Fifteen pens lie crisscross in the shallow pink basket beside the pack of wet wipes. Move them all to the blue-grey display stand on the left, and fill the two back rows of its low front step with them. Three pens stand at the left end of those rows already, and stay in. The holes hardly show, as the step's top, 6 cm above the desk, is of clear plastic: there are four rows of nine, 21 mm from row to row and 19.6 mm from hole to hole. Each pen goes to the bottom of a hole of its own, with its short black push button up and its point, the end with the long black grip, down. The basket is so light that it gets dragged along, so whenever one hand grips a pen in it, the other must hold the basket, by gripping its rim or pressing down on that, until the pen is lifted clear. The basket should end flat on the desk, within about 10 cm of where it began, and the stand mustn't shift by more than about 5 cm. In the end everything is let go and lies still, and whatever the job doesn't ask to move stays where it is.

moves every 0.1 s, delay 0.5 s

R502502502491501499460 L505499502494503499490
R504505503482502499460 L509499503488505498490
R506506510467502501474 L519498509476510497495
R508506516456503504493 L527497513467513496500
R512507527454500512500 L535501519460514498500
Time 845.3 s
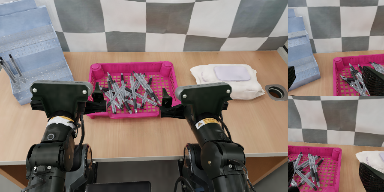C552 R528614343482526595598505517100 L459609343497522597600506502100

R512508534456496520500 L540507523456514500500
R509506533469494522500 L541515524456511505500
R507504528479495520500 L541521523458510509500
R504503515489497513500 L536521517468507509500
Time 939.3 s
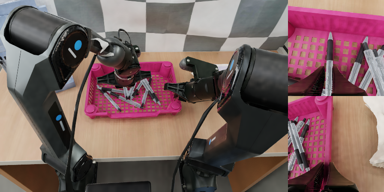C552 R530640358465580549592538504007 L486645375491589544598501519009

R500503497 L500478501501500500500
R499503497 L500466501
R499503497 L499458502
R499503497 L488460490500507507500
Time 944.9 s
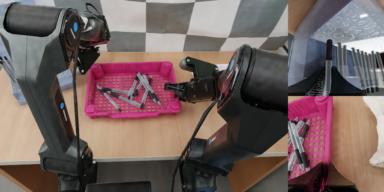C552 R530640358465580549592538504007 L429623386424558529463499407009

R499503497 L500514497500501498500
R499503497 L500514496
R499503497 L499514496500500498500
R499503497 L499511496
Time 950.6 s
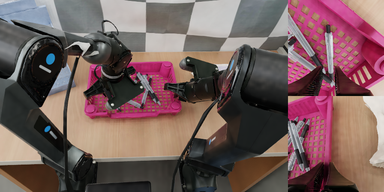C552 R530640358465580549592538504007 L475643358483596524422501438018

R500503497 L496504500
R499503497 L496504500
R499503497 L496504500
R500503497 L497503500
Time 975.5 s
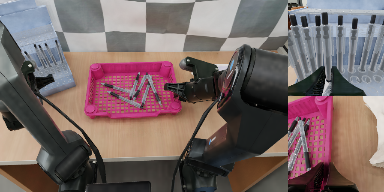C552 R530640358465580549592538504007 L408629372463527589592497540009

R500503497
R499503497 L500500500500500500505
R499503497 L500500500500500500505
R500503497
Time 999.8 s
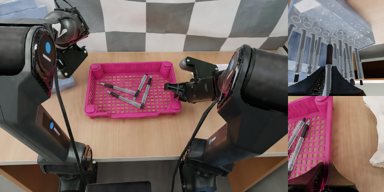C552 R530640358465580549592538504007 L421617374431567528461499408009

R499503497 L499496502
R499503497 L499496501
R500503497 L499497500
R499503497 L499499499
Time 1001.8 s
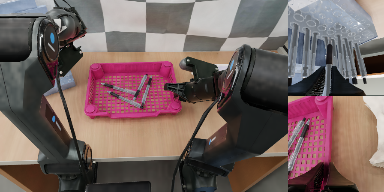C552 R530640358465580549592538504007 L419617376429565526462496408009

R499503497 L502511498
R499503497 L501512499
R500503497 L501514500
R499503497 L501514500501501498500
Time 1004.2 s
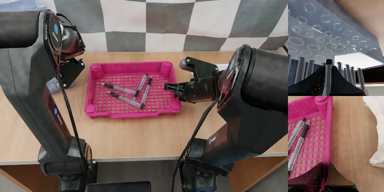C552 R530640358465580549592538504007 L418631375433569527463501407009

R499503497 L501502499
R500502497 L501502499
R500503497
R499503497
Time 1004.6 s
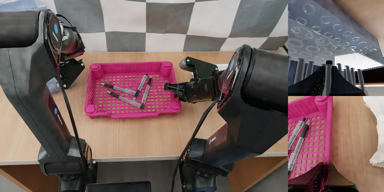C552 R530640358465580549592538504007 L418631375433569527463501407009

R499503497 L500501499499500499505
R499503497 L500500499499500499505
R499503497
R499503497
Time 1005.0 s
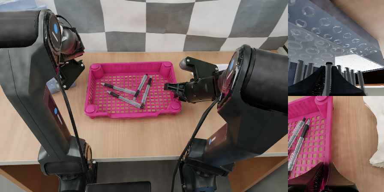C552 R530640358465580549592538504007 L418632375434570528463501407009

R499503497
R499503497
R500503497 L509496498
R500503497 L519492495
R499503497 L539492490500504494511
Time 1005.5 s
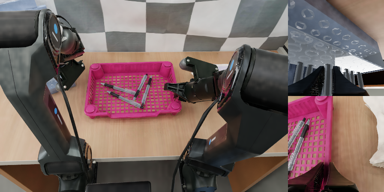C552 R530640358465580549592538504007 L418632374434570527463501407013

R499503497 L554494486499507488511
R499503497 L569499488499513479532
R499503497 L579503492499517473528
R500503497 L586503498500522471523
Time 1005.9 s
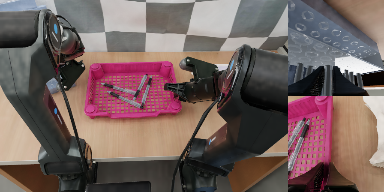C552 R530640358465580549592538504007 L421632374435571528462501408013

R500503497 L590501502502524470510
R499503497 L590498504504524471500
R499503497 L589496504505523472500
R500502497 L586495504505521474500
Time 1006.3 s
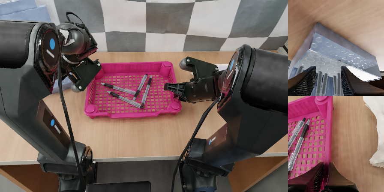C552 R530640358465580549592538504007 L440630370453582533453508412050

R499503497 L582494504505520476500
R499503497 L565493504505515481500
R499503497 L550494504505511486500
R499503497 L529495504503505492500
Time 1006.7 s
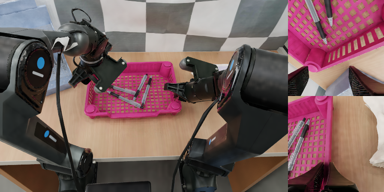C552 R530640358465580549592538504007 L469631371492590542438528427059

R500503497 L515497504502502496500
R500503497 L507498504
R499503497 L505498504
R499503497 L505497504
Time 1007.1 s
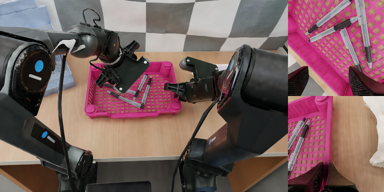C552 R530640358465580549592538504007 L491630372521587545434546441059

R499503497 L505497503
R499503497 L504497503
R500503497 L503498502
R499503497 L501499501
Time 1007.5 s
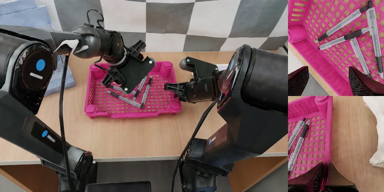C552 R530640358465580549592538504007 L494629372524586545434548443059

R499503497
R500503497
R500503497
R499503497 L502512497503505503460
R499503497 L504524493506511507460
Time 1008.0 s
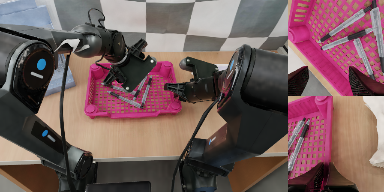C552 R530640358465580549592538504007 L495629373524585546434549444059

R499503497 L511530491509523514472
R500503497 L516530491510532520492
R500503497 L518523494511537522500
R499503497 L518518496511537523500
R499503497 L515515497510534521500
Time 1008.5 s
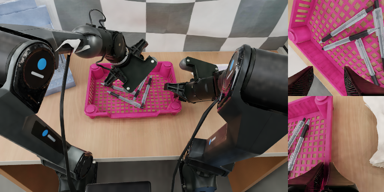C552 R530640358465580549592538504007 L496631373525584548432551447025

R500502497 L512513497509531519500
R499503497 L510509499507526516500
R499503497 L509507500506522514500
R500502497 L507505500505518511500
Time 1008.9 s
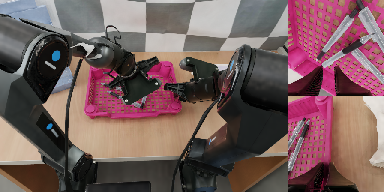C552 R530640358465580549592538504007 L502639371525584549409538481017

R499503497 L505504500505515509500
R499503497 L503506500503510506500
R499502497 L501509500501506503500
R500503497 L500511500
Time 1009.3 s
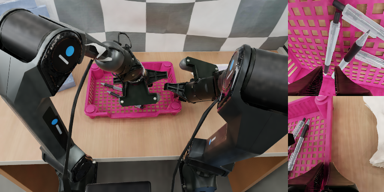C552 R530640358465580549592538504007 L505643370524585548403522511017

R499503497 L499511500499501501500
R499502497 L497508500
R500503497 L495507499
R500503497 L495505499
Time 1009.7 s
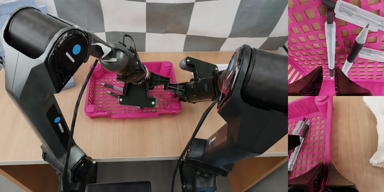C552 R530640358465580549592538504007 L507645371524585547404515523017

R499503497 L496503499
R499503497 L496503499
R499503497 L496503499
R499503497 L497502498
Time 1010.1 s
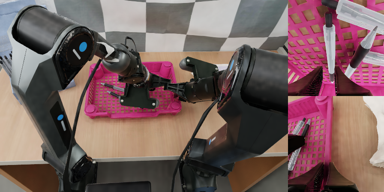C552 R530640358465580549592538504007 L508647371525585547404516523017

R499503497 L497502498
R500503497 L497502498
R500503497 L498501499
R499503497 L498501499
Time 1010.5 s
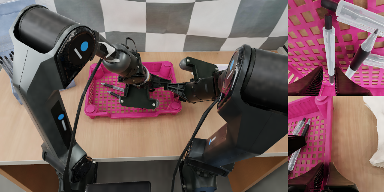C552 R530640358465580549592538504007 L508647371525585547404515523017

R499502497 L498501499
R500503497 L498501499
R500503497 L498501499
R499502497 L498501499
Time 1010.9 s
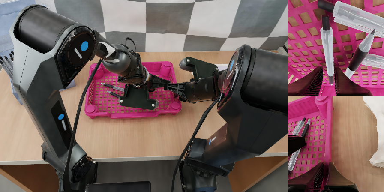C552 R530640358465580549592538504007 L507647371525585547404515524017

R499503497 L498501499
R499503497
R500502497 L498501499
R500503497
R499503497
R499503497 L499501499499500500489
R499503497 L500501499499500500489
R499503497
R500503497
R500503497
R499503497
R499503497 L500493500501498499500
R500503497 L499486500501497498500
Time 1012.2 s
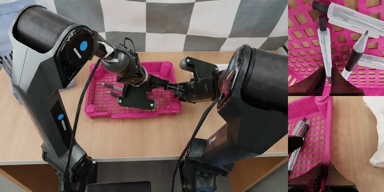C552 R530640358465580549592538504007 L506647371524585546404514524009

R499503497 L496483501499490495500
R499503497 L494480503498485491500
R500502497 L493482504497481488500
R500503497 L492483505497480486500
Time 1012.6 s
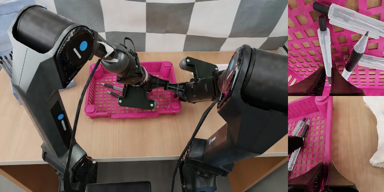C552 R530640358465580549592538504007 L506647371524585546404515524009

R499503497 L492484505497479486500
R499502497 L491485505496478486500
R499503497 L491484505496478485500
R499503497 L490484504496478485500
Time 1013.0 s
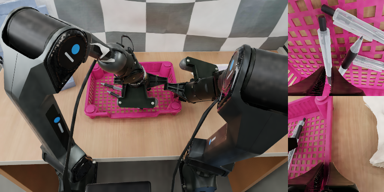C552 R530640358465580549592538504007 L504644369522586546403521508009

R499503497 L489484504496478485500
R500503497 L488483504496478486500
R500503497 L487483505496478486500
R499503497 L486482504496478486500
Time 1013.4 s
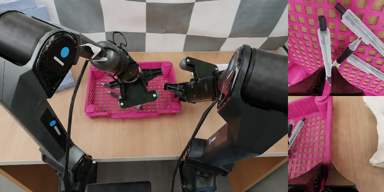C552 R530640358465580549592538504007 L500642369523586547407534483009

R499503497 L484481504496478485500
R499503497 L483480504496478485500
R499503497 L480477507498475483500
R500503497 L477474509499472482500
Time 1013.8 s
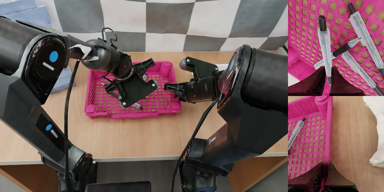C552 R530640358465580549592538504007 L496639369523586547420544458009

R499503497 L471470515503464478500
R499503497 L466466520506457474500
R500503497 L461464522508453471500
R500503497 L459462523511452470500
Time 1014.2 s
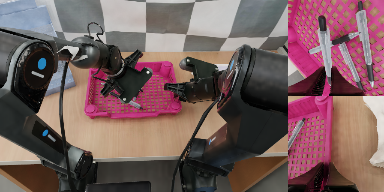C552 R530640358465580549592538504007 L490635369523585547442551437009

R500503497 L456462521513451469500
R499502497 L453463519514451469500
R499503497 L451465516514452468500
R499503497 L449467513515453468500
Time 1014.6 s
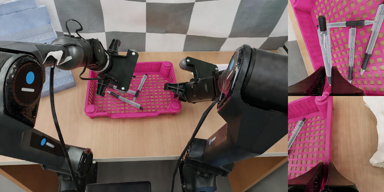C552 R530640358465580549592538504007 L479628372520580557487560421009

R499502497 L447470509515454468500
R499503497 L445473506516453468500
R500503497 L444476502517454467500
R499502497 L442478499518454468500
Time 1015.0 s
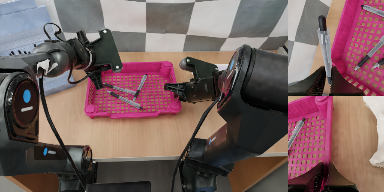C552 R530640358465580549592538504007 L465620377508569572548561436009

R499503497 L441481495519454468500
R499503497 L439483491521454469500
R499502497 L447491498517466480500
R500503497 L456497506512479490500
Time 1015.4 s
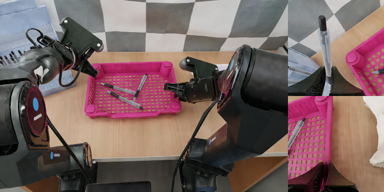C552 R530640358465580549592538504007 L448615378491561579589540479009

R500503497 L471499512507492498500
R499503497 L481499514505498501500
R499502497 L489492512505500503500
R499503497 L492487511506500503500
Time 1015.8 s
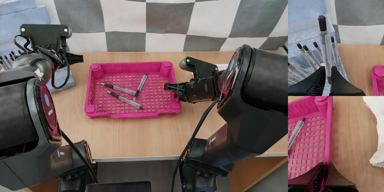C552 R530640358465580549592538504007 L430614375470556578594506532009

R499503497 L494484510506500503500
R499502497 L494484509506500503500
R500503497 L495484509506500503500
R500503497 L495484509506500503500
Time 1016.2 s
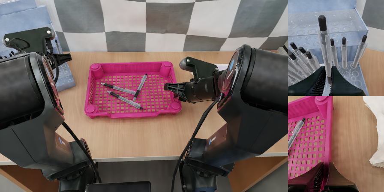C552 R530640358465580549592538504007 L424619375466557575592503539009

R499502497 L495485509505500503500
R499502497 L496486508505500502500
R499503497 L497488507504500502500
R499503497 L499497502
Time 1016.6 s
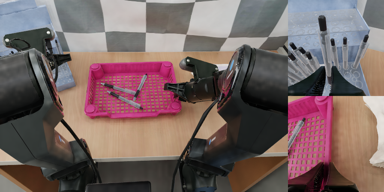C552 R530640358465580549592538504007 L423618376466556576592503539009

R499503497 L501504498
R500502497 L501506497
R499503497 L502505497
R499503497 L502505497
